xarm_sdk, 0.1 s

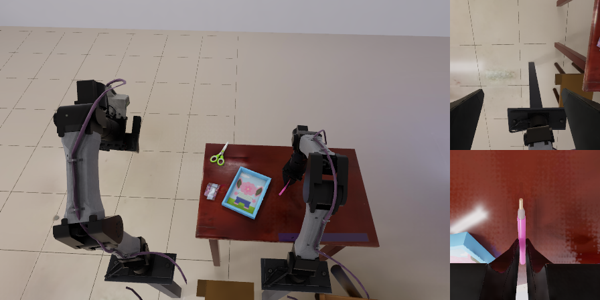R 321 -254 29, -6 1 -100, -60 -80 3, 6. L 271 301 320, 48 1 -88, -2 -100 -2, 87. Camera -169 -35 974, 56 3 -83, 5 -100 -1
right.set_servo_cartesian([320.9, -253.7, 28.9, 178.4, 2.8, -36.7])
right.set_gripper_position(63)
left.set_servo_cartesian([271.1, 301.4, 320.0, -178.7, -28.6, -1.7])
left.set_gripper_position(850)

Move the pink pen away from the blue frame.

right.set_servo_cartesian([292.9, -277.2, 45.2, 179.4, 0.5, -44.7])
right.set_gripper_position(0)
left.set_servo_cartesian([271.1, 301.4, 320.1, -178.7, -28.6, -1.7])
